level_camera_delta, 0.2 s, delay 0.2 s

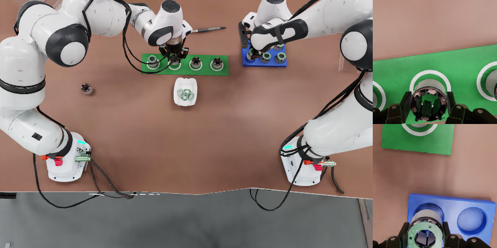R 341 1071 715, 0 100 0, -12 0 99, 47. L -48 1098 693, 0 100 -1, 99 0 -15, 47. Camera 1142, 1 95 31, 100 -1 0

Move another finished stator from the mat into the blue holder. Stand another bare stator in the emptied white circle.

R500501504500500500460 L499511497500500500460
